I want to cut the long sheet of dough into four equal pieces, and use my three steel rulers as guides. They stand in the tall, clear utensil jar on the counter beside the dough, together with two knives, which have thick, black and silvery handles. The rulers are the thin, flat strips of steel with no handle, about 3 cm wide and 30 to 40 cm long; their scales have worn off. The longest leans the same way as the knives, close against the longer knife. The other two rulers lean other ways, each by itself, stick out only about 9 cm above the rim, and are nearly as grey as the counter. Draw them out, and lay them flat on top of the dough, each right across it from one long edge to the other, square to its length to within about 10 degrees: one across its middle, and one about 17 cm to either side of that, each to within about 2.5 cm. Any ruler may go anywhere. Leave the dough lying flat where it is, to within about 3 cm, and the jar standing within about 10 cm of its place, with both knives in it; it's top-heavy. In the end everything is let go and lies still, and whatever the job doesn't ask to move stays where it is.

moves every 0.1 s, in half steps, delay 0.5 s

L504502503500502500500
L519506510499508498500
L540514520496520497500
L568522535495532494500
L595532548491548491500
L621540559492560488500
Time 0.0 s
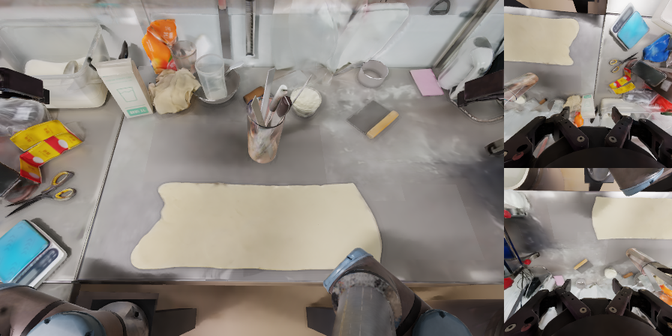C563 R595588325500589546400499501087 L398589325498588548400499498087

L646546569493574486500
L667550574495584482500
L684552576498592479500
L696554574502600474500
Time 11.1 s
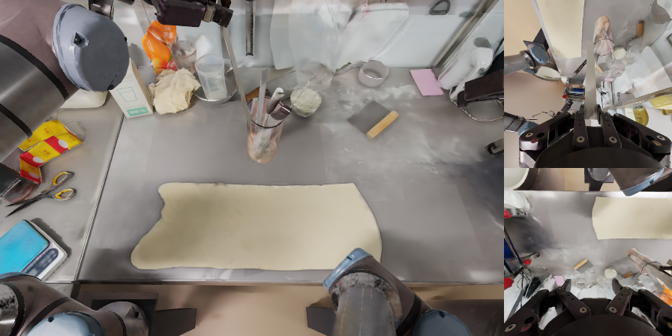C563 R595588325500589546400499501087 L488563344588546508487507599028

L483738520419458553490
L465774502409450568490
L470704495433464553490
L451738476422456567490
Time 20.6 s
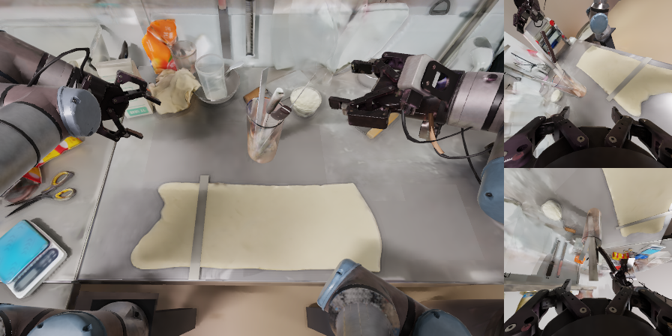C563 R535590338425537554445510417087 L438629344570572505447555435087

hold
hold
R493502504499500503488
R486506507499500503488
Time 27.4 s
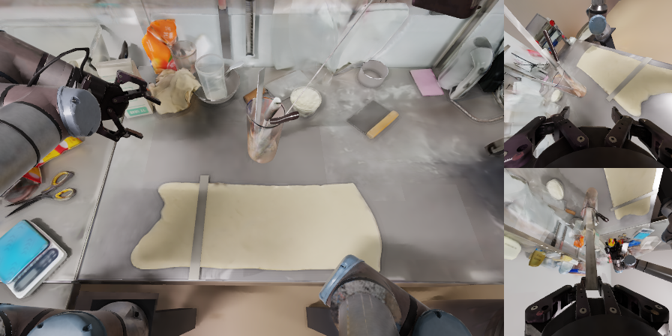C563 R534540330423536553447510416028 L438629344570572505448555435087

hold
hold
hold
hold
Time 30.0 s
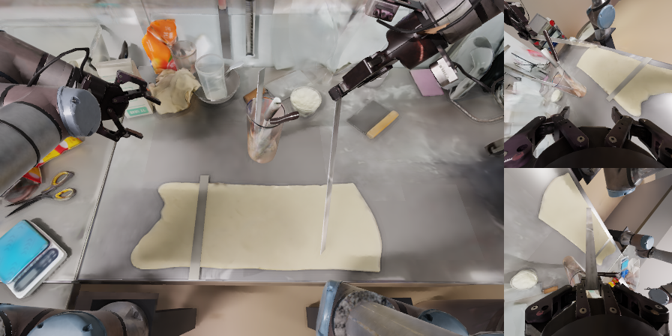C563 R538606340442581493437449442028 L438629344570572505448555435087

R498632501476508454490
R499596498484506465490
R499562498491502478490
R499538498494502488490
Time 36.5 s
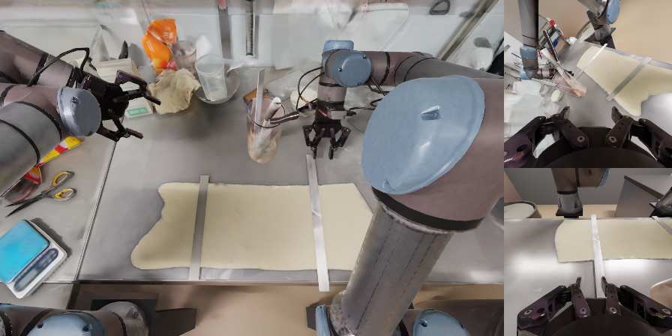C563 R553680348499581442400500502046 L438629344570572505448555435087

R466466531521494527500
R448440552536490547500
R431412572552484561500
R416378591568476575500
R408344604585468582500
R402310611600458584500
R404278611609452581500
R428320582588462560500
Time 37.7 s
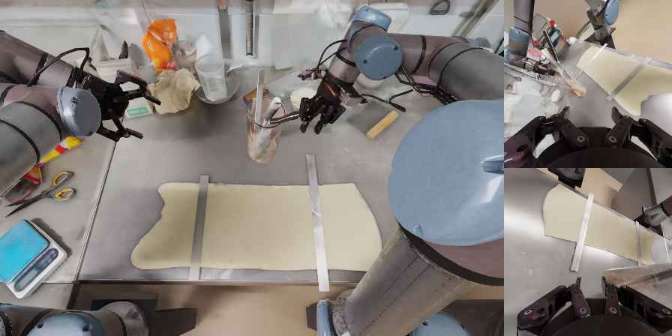C563 R537657365463590479412458476046 L438629344570572505448555435087

R456306523588462531500
R468350512567470521500
R479400507545482513500
R488442502527490509500
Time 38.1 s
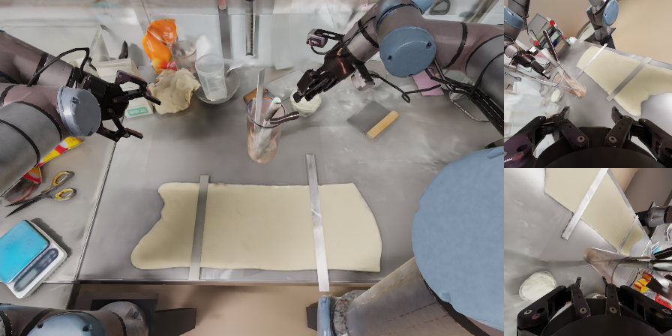C563 R529633374444583505430456444046 L438629344570572505448555435087

R494470501513494504500
R497486499508498503500
R500494500
hold
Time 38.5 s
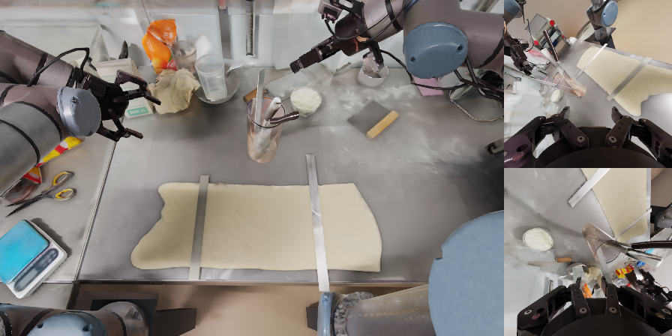C563 R524611377432570523444471422046 L438629344570572505448555435087

hold
hold
hold
hold
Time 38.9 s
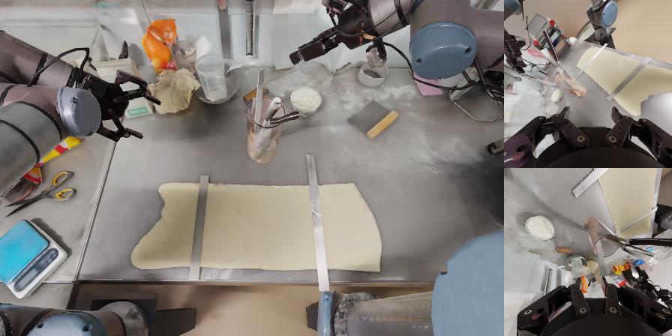C563 R523607377431568525446475419046 L438629344570572505448555435087

R493504499
R485508497
R477512494
R469516492
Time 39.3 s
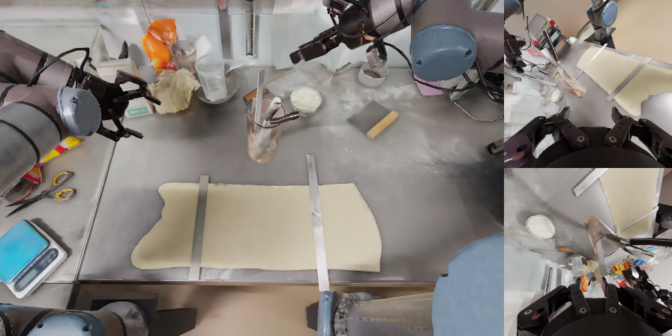C563 R523607377431567526446476419046 L438629344570572505448555435087

R464518492
R461518491
R460520489
R459520490499500498500
R459522490
R459522490
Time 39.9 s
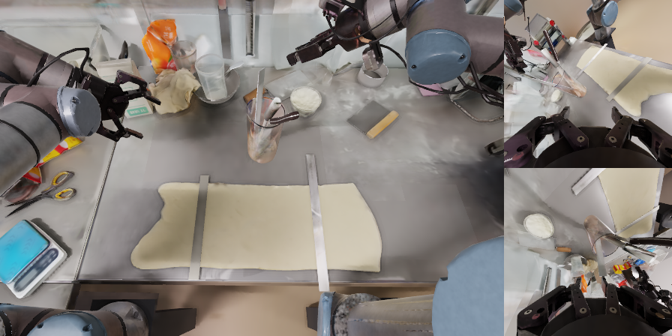C563 R520608376431567526446476419046 L438629344570572505448555435087

R459522490499502498500
R460522489
R460520489
R460522489
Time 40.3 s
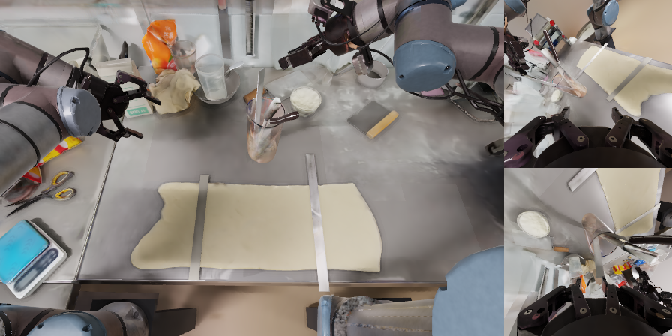C563 R516610375431567526446476419046 L438629344570572505448555435087

R461522493
R461524495
R463526499501500497500
R465528502
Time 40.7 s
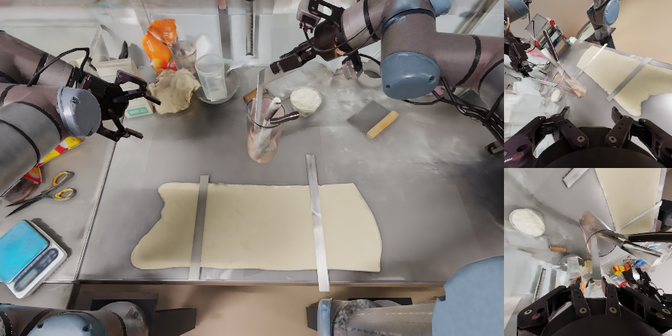C563 R511612374431568527446477419046 L438629344570572505448555435087

R467528506
R470528507
R474526507
R479522507
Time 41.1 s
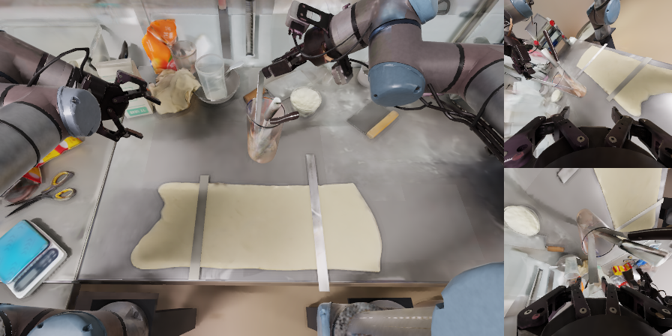C563 R506615373431568527445477419046 L438629344570572505448555435087

R485518506498500501460
R490512503498500501460
R494508501498500501460
R496506500498500501460
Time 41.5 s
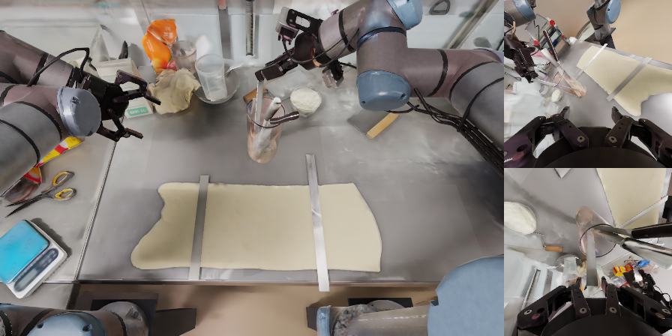C563 R503618374432568527445478419046 L438629344570572505448555435087

R496506500500500500469
R496506500500500500473
R498494501500500500473
R499482503497500499473
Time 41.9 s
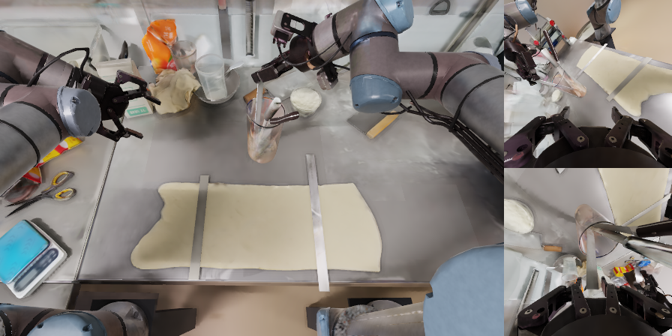C563 R501619374432568527445478419031 L438629344570572505448555435087

R501470502
R502458504
R503448505
R503444505
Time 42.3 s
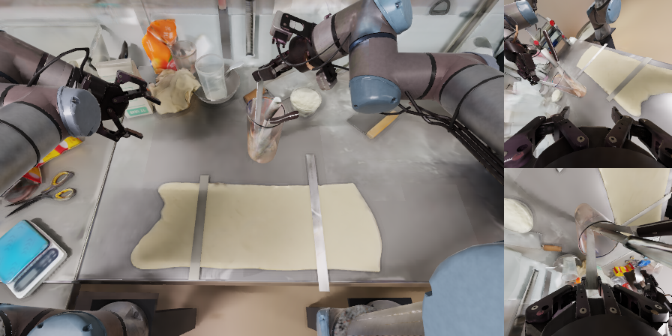C563 R501619374432568527445478419027 L438629344570572505448555435087

R503442505
R503452505
R503452505
R503452505
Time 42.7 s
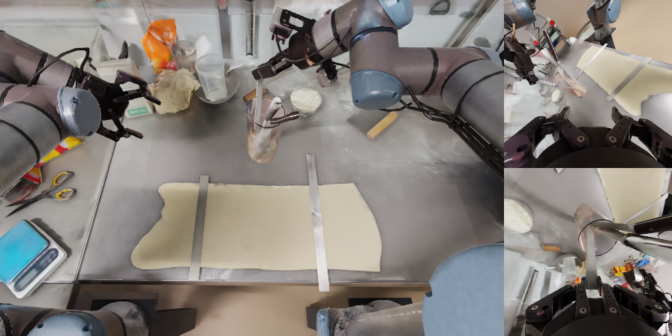C563 R501617374432568526445476420027 L438629344570572505448555435087

R503450505
R505446504
R505444504
R505444504
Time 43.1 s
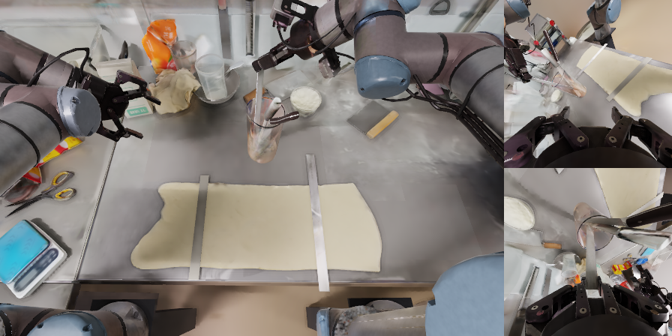C563 R501611375432568526445476420027 L438629344570572505448555435087

R505444504
R505450504
R505448504
R505448504
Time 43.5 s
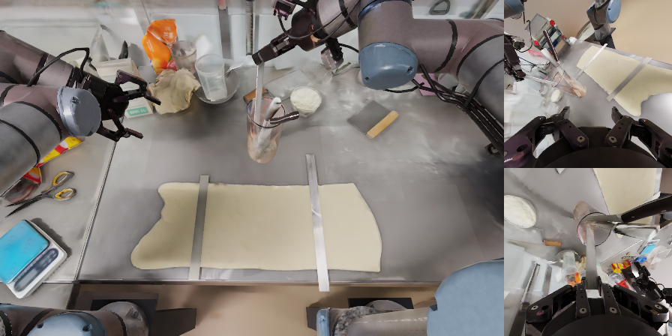C563 R501606375432568526445476420027 L438629344570572505448555435087

R505446504
R503444505
R503444505
R503442505
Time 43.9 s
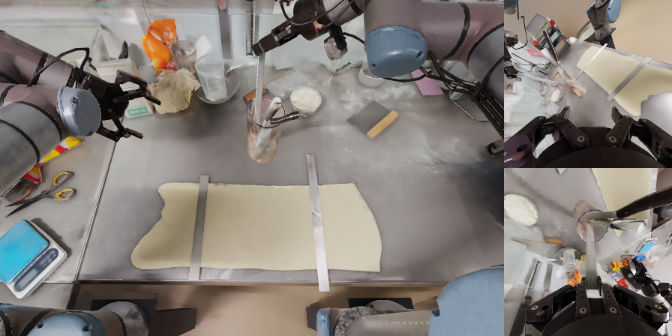C563 R501600376432568526445476420027 L438629344570572505448555435087

R505442504
R505448504
R505448504
R505448504
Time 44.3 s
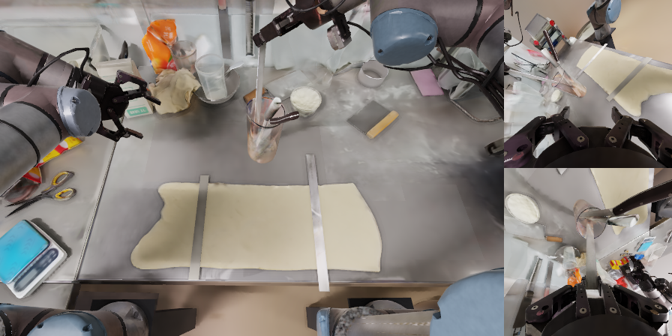C563 R501595376432568526445476420027 L438629344570572505448555435087

R505446504
R505446504
R505444504
R505444504
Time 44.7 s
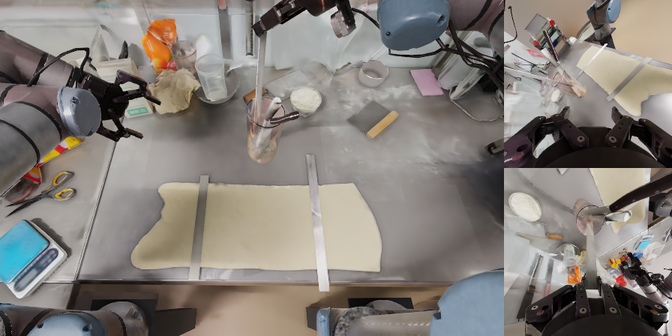C563 R501589377432568526445476420027 L438629344570572505448555435087

R503444505
R503452505
R503452505
R505452504
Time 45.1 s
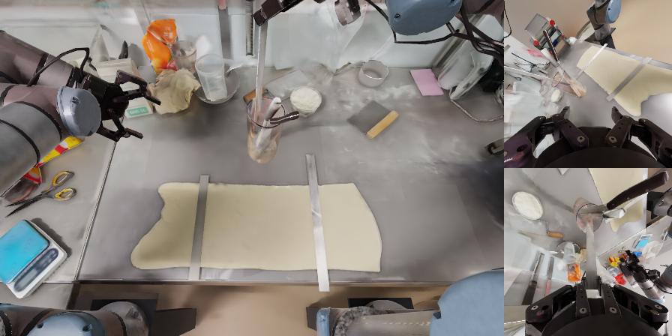C563 R501583378432568526445476420027 L438629344570572505448555435087

R505450504
R505448504
R505446504
R505450504
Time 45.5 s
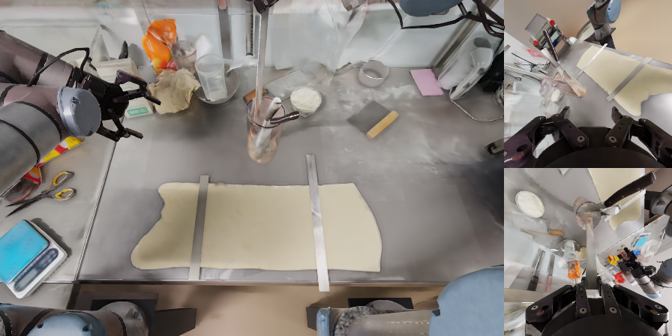C563 R501578378432568526445476420027 L438629344570572505448555435087

R503452505502502504490
R503452505
R503454505502504517490
R502456504503506528490
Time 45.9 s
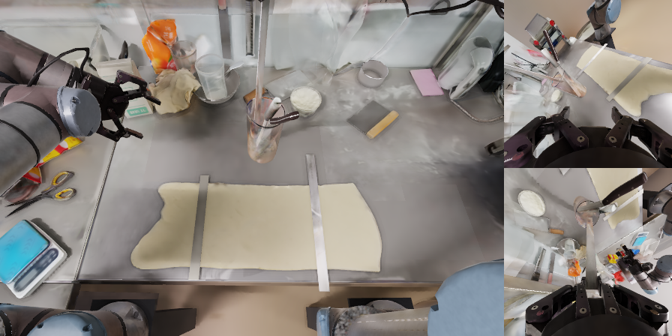C563 R502572379432568526445476420027 L438629344570572505448555435087

R502460504502506539490
R501462502504508547490
R503470501503506537490
R502478499502504526490
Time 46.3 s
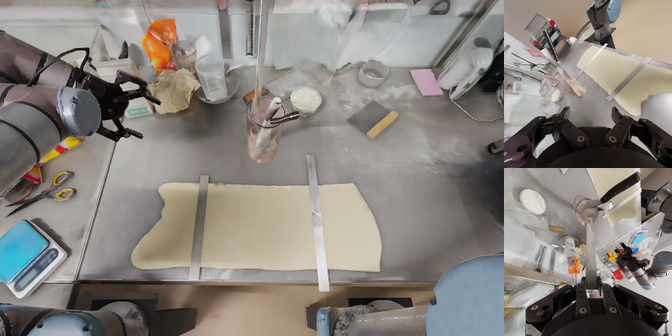C563 R502567379431567527445476420027 L438629344570572505448555435087

R504484498503502514490
R504490498502502508490
R504492498
R504494498
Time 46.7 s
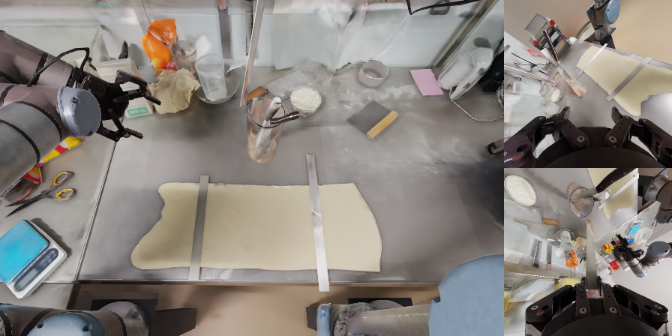C563 R501563380422555529448468421027 L438629344570572505448555435087

R502494499
R502496499
hold
hold
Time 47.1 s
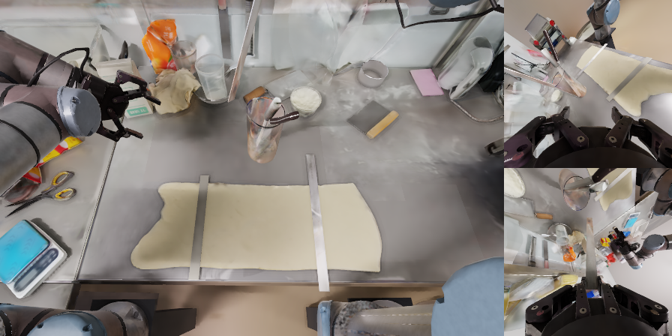C563 R502562380419550530449465421027 L438629344570572505448555435087

hold
hold
hold
R492508493501498497490
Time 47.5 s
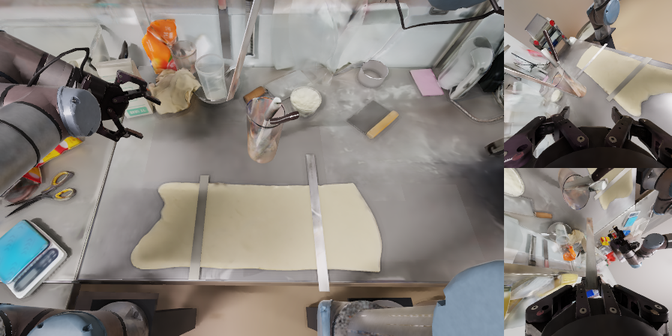C563 R502561380419549531449465422027 L438629344570572505448555435087

R467528472505490488490
R432558438513480477490
R395596397522468464490
R365634352532456449490
R386614372527462457490
R377636336536452448490
R377656302544442441490
R403628334538450451490
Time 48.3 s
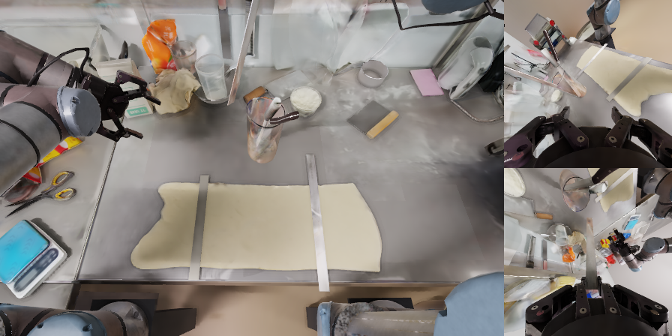C563 R497565375420553529451471418027 L438629344570572505448555435087

R404648297547440444490
R416660269555430437490
R437630310546442449490
R452642282554432443490
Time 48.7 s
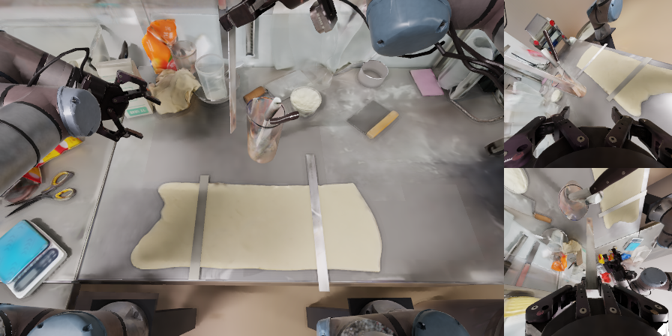C563 R482581357428566523463492407027 L438629344570572505448555435087

R472646269559424440490
R485616314548438453490
R502620300555432449490
R522616299558428447490
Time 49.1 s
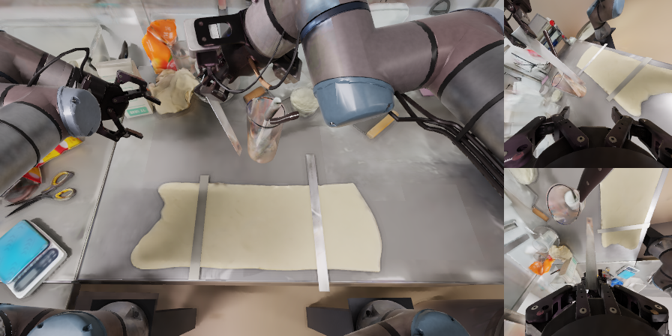C563 R470599332441578520489517402027 L438629344570572505448555435087

R538616295564424444490
R553608303565424446490
R560594329561432453490
R560574363550442461490
